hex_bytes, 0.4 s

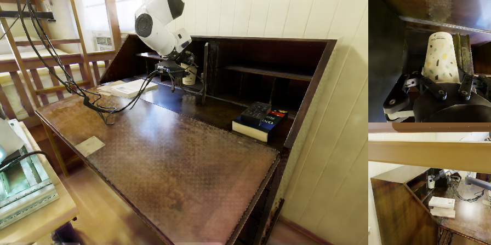R 27 168 887, 45 50 74, -85 0 53, 83. Camera 287, 0 47 88, 100 1 0

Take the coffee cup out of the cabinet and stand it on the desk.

91384863A79A7EE7BA10E
